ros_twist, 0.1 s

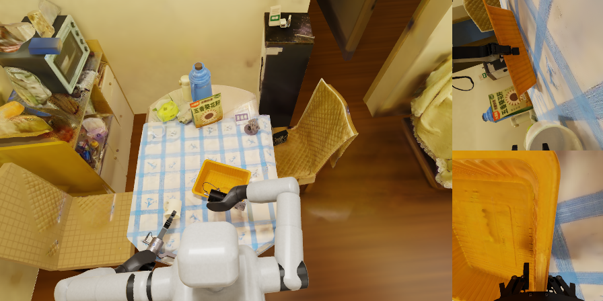R 439 8 40, 36 8 -93, -87 37 -31, 17. L 353 219 75, 89 -45 -12, 3 32 -95, 36. Camera -94 -47 1373, 53 -2 -85, -7 -100 -3

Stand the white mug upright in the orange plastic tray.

right_twist: {linear: {x: 0.000, y: 0.000, z: 0.000}, angular: {x: 0.00, y: 0.00, z: 0.00}}
right_gripper: {position: 0.018}
left_twist: {linear: {x: 0.057, y: -0.026, z: -0.005}, angular: {x: 0.00, y: 0.00, z: 0.00}}
left_gripper: {position: 0.034}
